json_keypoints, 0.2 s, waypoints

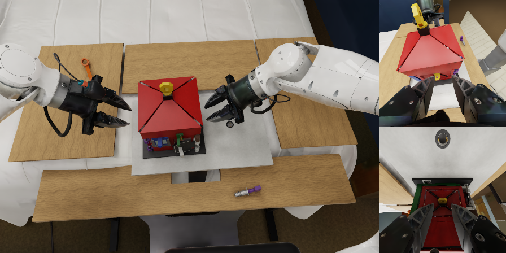R 434 -35 132, -3 71 -71, -100 -4 0, 36. L 392 193 190, 1 -68 -74, -100 6 -7, 36. Camera 89 34 735, 44 -2 -90, -4 -100 0
{"right": {"points": [437.8, -119.5, 216.8, 461.7, -33.4, 132.0, 405.7, -35.9, 132.2]}, "left": {"points": [390.8, 274.2, 278.7, 364.6, 194.8, 188.2, 420.3, 191.4, 192.3]}}

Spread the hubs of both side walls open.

{"right": {"points": [437.8, -119.5, 216.6, 461.7, -33.4, 131.8, 405.8, -35.9, 132.0]}, "left": {"points": [415.1, 280.3, 231.1, 390.9, 195.4, 145.1, 447.1, 197.2, 145.8]}}
